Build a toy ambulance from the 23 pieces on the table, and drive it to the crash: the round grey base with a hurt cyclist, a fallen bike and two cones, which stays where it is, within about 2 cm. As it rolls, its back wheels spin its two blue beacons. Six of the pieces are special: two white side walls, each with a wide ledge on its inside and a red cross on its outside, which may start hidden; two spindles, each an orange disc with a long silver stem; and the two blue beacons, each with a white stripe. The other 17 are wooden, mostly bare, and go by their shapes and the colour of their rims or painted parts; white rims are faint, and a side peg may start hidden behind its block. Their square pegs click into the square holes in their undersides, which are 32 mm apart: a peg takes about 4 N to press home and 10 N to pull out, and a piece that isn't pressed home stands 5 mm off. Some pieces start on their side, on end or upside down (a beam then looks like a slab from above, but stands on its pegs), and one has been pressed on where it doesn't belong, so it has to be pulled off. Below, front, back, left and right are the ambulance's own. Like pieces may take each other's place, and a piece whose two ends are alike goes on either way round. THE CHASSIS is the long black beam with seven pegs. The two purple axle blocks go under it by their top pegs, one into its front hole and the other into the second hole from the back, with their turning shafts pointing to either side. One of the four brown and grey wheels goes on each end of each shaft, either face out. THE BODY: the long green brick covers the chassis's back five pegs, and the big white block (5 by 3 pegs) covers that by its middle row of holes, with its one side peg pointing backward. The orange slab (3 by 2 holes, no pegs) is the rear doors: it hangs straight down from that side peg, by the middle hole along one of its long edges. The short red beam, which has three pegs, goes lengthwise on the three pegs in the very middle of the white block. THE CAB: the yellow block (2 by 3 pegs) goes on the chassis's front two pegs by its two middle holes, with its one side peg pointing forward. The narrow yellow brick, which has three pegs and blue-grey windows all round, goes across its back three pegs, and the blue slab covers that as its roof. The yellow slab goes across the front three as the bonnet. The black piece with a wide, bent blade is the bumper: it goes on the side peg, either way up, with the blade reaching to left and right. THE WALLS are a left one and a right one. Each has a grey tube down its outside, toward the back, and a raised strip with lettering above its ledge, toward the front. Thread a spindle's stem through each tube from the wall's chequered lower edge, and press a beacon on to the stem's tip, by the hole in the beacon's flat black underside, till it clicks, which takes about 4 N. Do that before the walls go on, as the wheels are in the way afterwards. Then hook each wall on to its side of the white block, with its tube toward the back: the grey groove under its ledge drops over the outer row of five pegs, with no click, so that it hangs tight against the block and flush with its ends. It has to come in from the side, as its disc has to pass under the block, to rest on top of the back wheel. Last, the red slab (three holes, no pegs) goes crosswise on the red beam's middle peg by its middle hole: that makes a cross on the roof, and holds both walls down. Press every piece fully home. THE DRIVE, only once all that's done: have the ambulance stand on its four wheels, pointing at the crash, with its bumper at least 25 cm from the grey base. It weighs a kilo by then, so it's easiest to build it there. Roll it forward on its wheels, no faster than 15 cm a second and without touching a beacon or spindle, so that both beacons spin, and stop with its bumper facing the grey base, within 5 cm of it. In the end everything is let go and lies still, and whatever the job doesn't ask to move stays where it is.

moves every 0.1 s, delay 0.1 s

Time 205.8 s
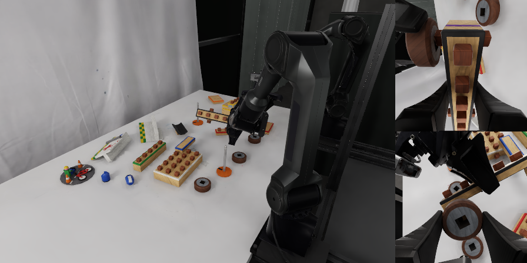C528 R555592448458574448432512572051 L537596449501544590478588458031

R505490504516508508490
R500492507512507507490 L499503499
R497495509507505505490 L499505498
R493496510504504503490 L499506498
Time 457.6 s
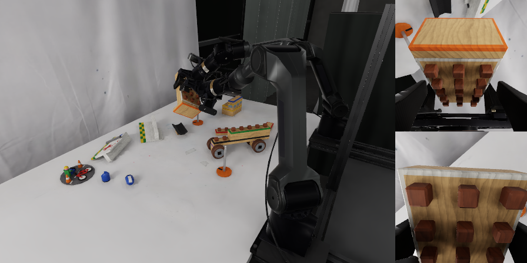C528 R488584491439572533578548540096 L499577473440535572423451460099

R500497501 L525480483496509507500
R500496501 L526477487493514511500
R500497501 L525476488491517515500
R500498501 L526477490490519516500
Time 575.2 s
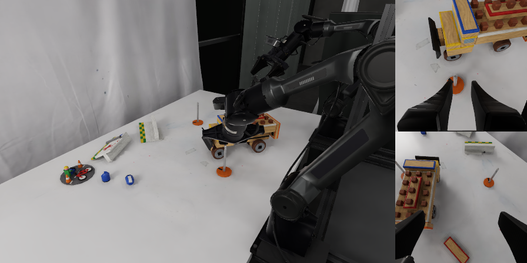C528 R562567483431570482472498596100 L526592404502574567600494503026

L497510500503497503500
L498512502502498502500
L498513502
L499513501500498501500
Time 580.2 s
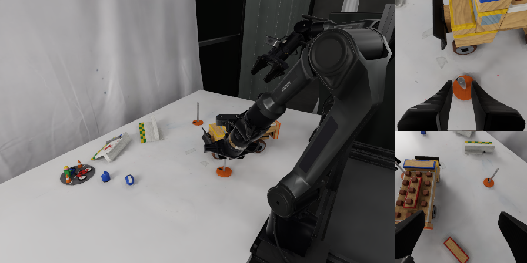C528 R562567483431570482472498596100 L525608410485578561599506516026

L501505502499501498500
L501505502
L501503502
hold
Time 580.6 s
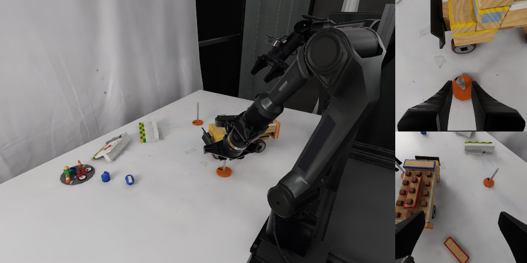C528 R562567483431570482472498596100 L525609410487579560599504516026

hold
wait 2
L499500502497502498500
L499500503493504496500
L498500504489505494500
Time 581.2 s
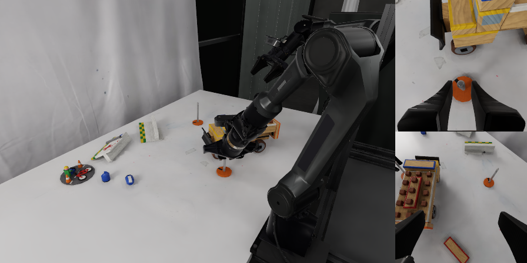C528 R562567483431570482472498596100 L524609411490580559599503514026

L499500502487506494500
L499501499491504496500
L499501498495501498500
L499502498
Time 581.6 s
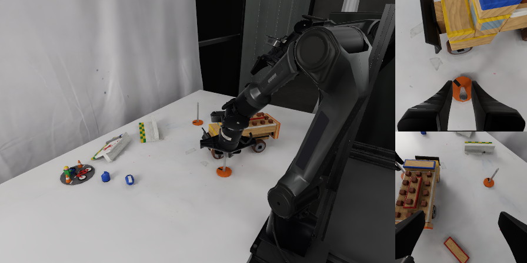C528 R562567483431570482472498596100 L524609412497586550600499507026

hold
hold
L499500500500499500474
L499500500500499500474
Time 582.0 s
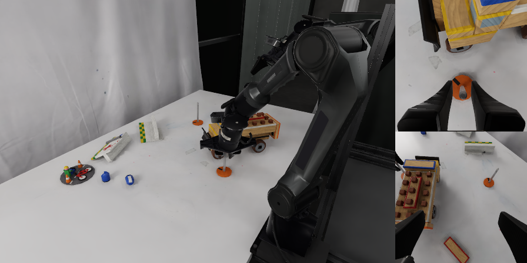C528 R562567483431570482472498596100 L524609412498587550600499507019

L499500500500499500488
L499500500500500500493
L499499500500500501493
L499500500500500501493
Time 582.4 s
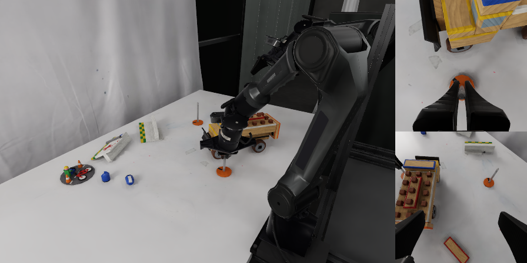C528 R562567483431570482472498596100 L524609412497587550600498508007

hold
hold
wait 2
R509500505501508503500 L500486500
R519499509502515505500 L499473500
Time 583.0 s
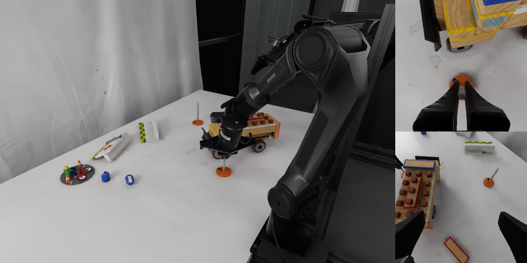C528 R562567483431570482473497596100 L524609412497587550600498508007

R523499512503519507500 L491462500503497501493
R521499512502519507500 L484458498504494501493
R518500512502517506500 L479461498505492500493
R518500511502516505500 L475463502505492500493
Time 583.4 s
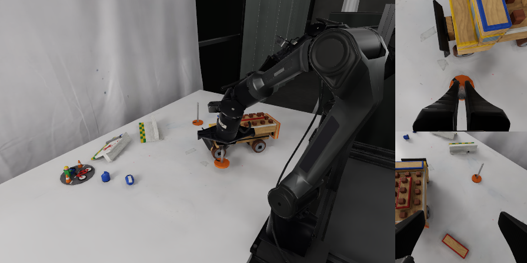C528 R570566486424565499493493599100 L520597412495586551599499512007

R518499511502515505500 L472465507504493501493
R519500512502515505500 L470465510504494501493
R514501510502511503500 L477475507503496501493
R514501509502512503500 L478480511501497499493
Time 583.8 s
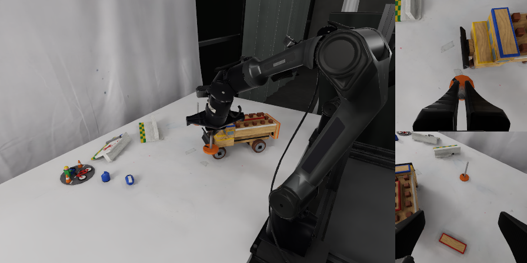C528 R575565489421560512509491599100 L511586415490583555598499519007

R515501510503513503500 L477482517
R519501512503515504500 L473479523500497499493
R514501510502512503500 L479484517
R508501507501507501500 L484488522500499499493
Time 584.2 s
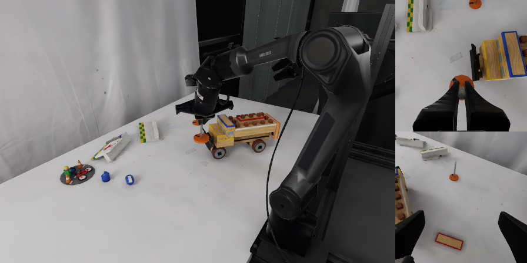C528 R580565491420555525522489597100 L504580421489583555598499521007

R504502505501503500500 L487491529499501499493
R502502503 L486491537498503499493
R502502502 L492494529499503499493
L499498530498504499493
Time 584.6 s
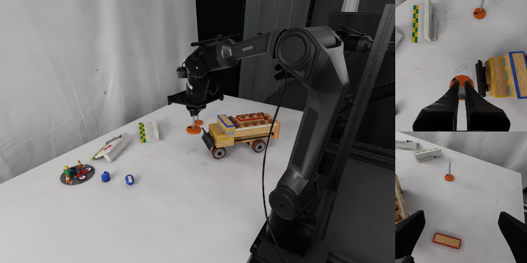C528 R581565492421555527525489596100 L499578430491583554598498520007

L503501535498505499493
L505501543498506499493
L504501532499505499493
L509503530499505499493
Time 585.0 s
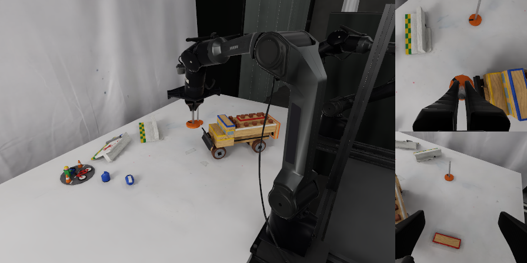C528 R581565492421555527525489596100 L499579443495585553599497514007

L513504532498506500493
L517505539498508500493
L514504530499506500493
L517505528499506500493
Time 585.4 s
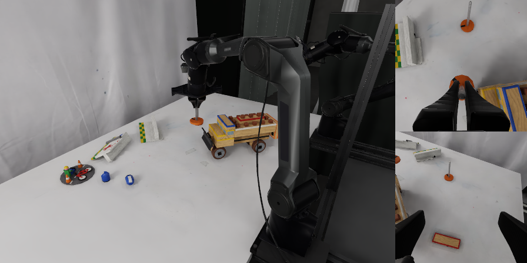C528 R581565492421555527525489596100 L503581453499586551600497507007

L520505530499506500493
L524506535499507500493
L520504526500506500493
L521505525500506500493
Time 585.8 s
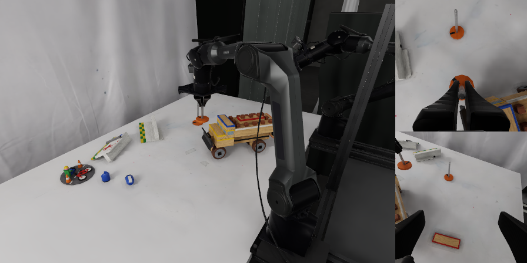C528 R581565492421555527525489596100 L508584462502587550600497501007

L524505527500507500493
L528506532500508500493
L524504524500506500493
L526504522500506501493
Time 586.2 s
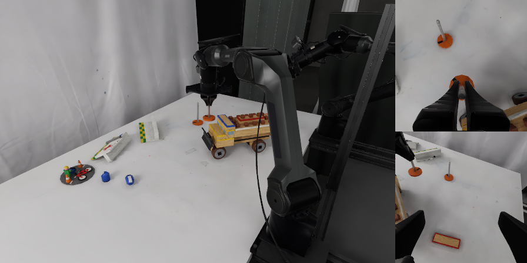C528 R581565492421555527525489596100 L516587472507587549600497492007

L528504524500506501493
L531505528500507501493
L525504521500506500493
L528504519500507500493
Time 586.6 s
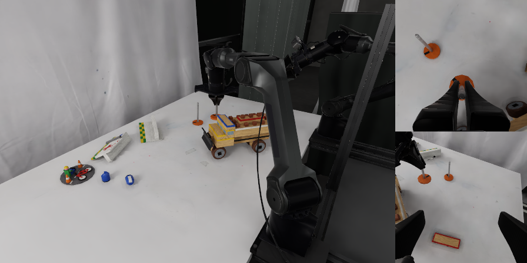C528 R581565492421555527525488596100 L525590479510587548599497485007

L530504521501507500493
L534504525502508501493
L528503519501506501493
L531503517501506501493
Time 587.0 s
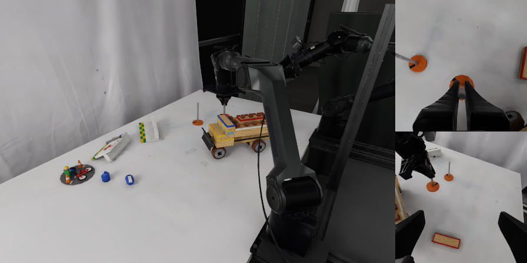C528 R581565492421555527525488596100 L534593486513587548597498477007

L531503517501506500493
L531503518502507500493
L529503516502506500493
L521507511501505500493
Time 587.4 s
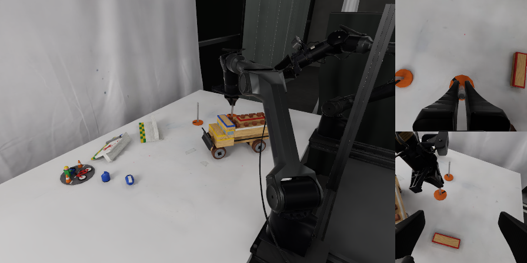C528 R581565492421555527525488596100 L541595491516587547596498471007

L513509507
L507510504
L505508504
L504506504
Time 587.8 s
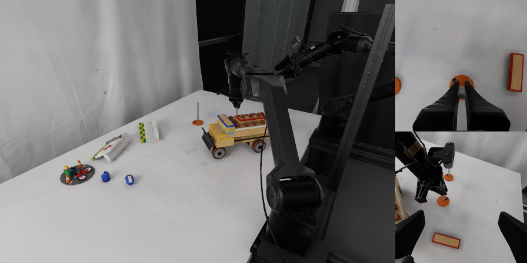C528 R581565492421555527525488596100 L546599493517587546595498468007

L504506504
L504506504503501501493
L505506505503502501493
L505504505503502500493
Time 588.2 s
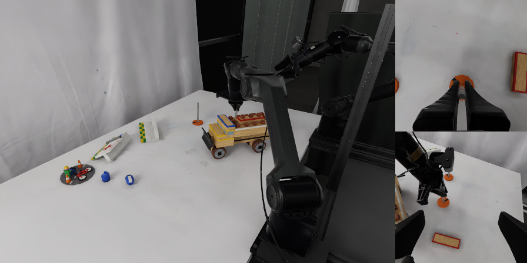C528 R581565492421555527525488596100 L546602493517587546595498469007

L505500504
L505498504
L504497503
L504497503
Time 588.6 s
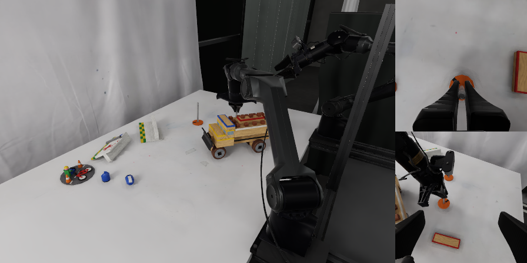C528 R581565492421555527525488596100 L546604493517587546595499468007

L504497503
L504496503
L504496503
L503496502
L502497501
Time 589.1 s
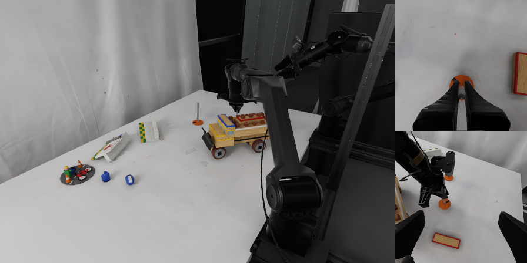C528 R581565492421555527525488596100 L547603494517586547595499467007

L500497501
L499498500
L500498500
L500498500
L499498500
L500498500
L500498500
hold
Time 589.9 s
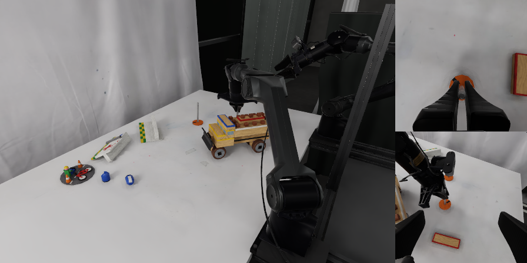C528 R581565492421555527525488596100 L547603494518586547594499467007

hold
hold
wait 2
L500505500
L500509500
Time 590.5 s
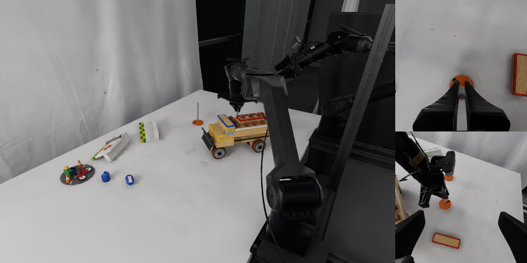C528 R581565492421555527525488596100 L547603494517586548595499467007

L500511500499501501493
L500511500
L501511500
L501514500
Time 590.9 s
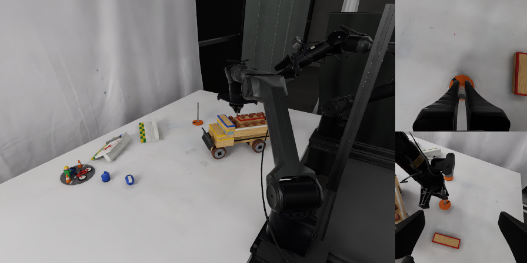C528 R581565492421555527525488596100 L547605494517586548594499467007

L501516500
L501514500
L501513500
L501511499
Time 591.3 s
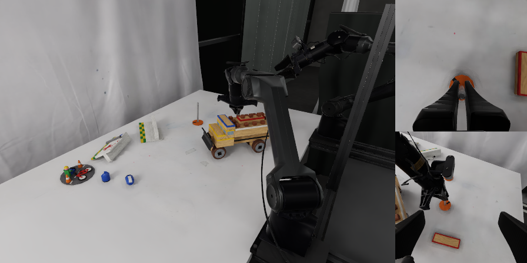C528 R581565492421555527525488596100 L547606494517586548594500467007

L501510499
L501510499
L501509500
L501507500
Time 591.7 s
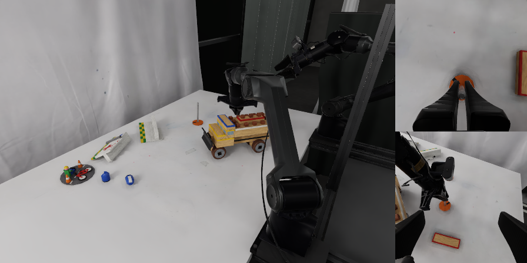C528 R581565492421555527525488596100 L547608494517586548594500467007

L500505500
hold
hold
hold
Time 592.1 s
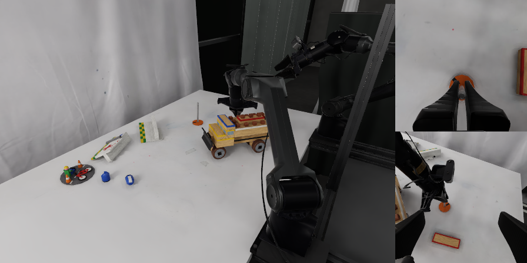C528 R581565492421555527525488596100 L547609493517587547594499466007

L500499500500500500519
L500499500500500500519
L500499500500500500514
hold
hold
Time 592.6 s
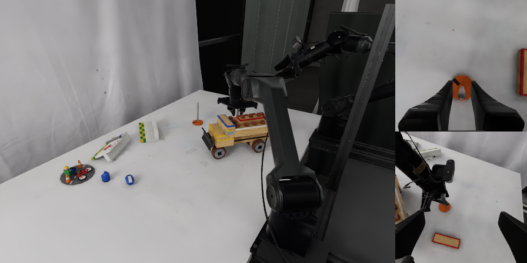C528 R581565492421555527525488596100 L547609494517587547594499466025

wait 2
L498488496
L495476493500499500500
L495459488
L494444485
L478454489502496499500
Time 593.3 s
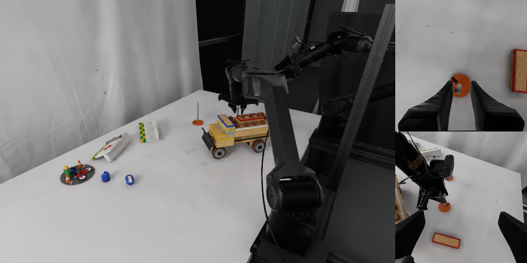C528 R581565492421555527525488596100 L548603492518587547594499465025

L462470493503494499500
L453485496503492498500
L451495497504492498508
L452497498505492498508
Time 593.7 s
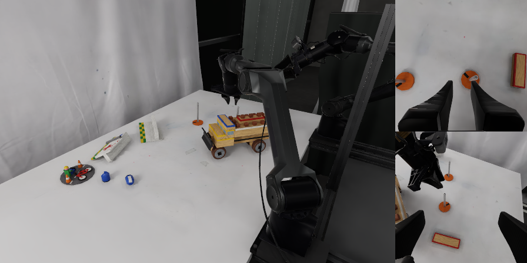C528 R581565492421555527525488596100 L538593490517585550596498471027

L453499499506492498505
L451499499506491498500
L451500498506491498500
L451502497506491499500
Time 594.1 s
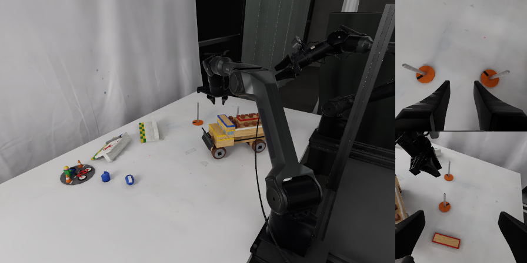C528 R581565492421555527525488596100 L522593490514581557598497480033

L451505494505491499500
L451507493505490499500
L451508492504490499500
L451508491504490499500
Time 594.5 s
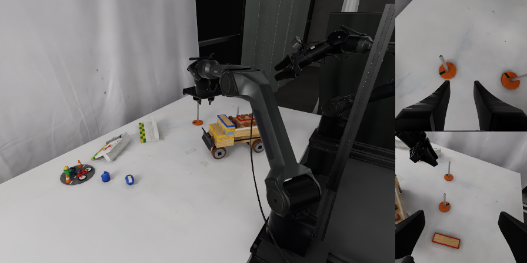C528 R581565492421555527525488596100 L507593489509577563599497490033

L451507489504490499500
L452507488504490499500
L452507486504490500500
L452508485504490500500
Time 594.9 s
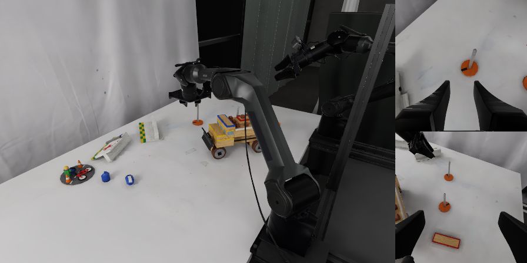C528 R581565492421555527525488596100 L494594486503574567600497499033

L452508484504490500500
L453508483504490500500
L453507481504489500500
L454507481503489500500
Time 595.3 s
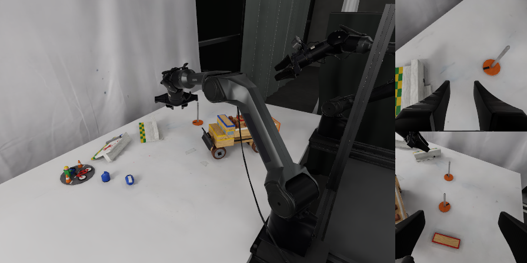C528 R581565492421555527525488596100 L480595482496570571600497509033

L454507479503489500500
L457508479503490501500
L462507481502491501500
L469507483502493501500
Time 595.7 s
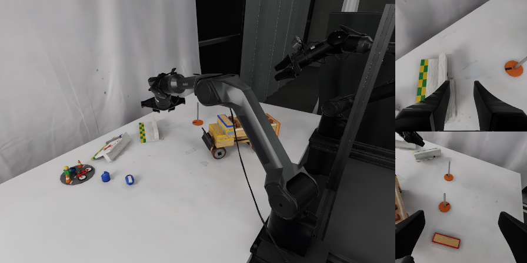C528 R581565492421555527525488596100 L465597476487567573598497520033

L480506488501495500500
L487510494500497500500
L491514499
L493516501
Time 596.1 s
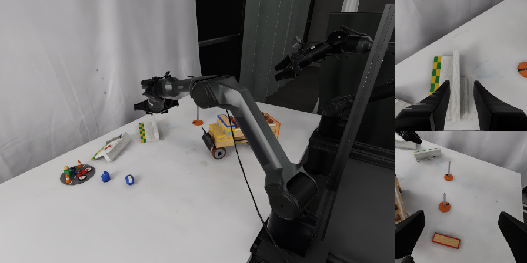C528 R581565492421555527525488596100 L461599474484567573597497524033

L493513501
L493510501501498500500
L493507501
L493507502
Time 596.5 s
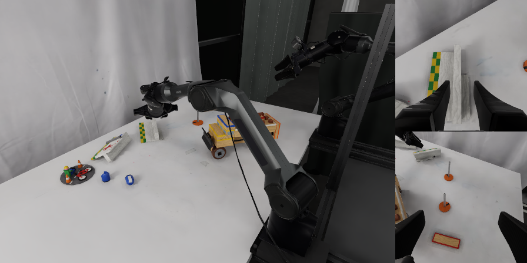C528 R581565492421555527525488596100 L460603474485567573597496524033

L493507502
L494505501
L496502499
L496500499
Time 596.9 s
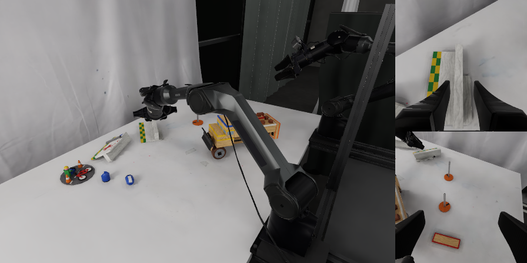C528 R581565492421555527525488596100 L459605475484567573597496525033

L497500499
L497500498
L497500498
L497500498
L498501498
